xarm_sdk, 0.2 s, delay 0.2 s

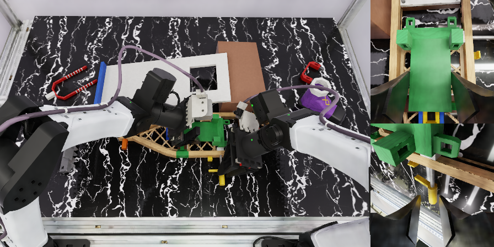R 201 -128 37, 0 54 -84, -1 -84 -54, 26. L 312 -54 42, 3 -84 -55, -100 0 -5, 58. Camera -10 -11 724, 45 -1 -89, 0 -100 1
right.set_servo_cartesian([200.8, -128.2, 37.0, -147.2, 0.3, -0.4])
right.set_gripper_position(261)
left.set_servo_cartesian([311.6, -53.9, 42.1, -175.3, -56.6, -93.9])
left.set_gripper_position(578)

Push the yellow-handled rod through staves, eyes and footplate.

right.set_servo_cartesian([197.6, -122.6, 20.9, -145.2, 1.4, 0.8])
right.set_gripper_position(251)
left.set_servo_cartesian([311.9, -54.2, 42.5, -175.2, -56.7, -93.9])
left.set_gripper_position(447)
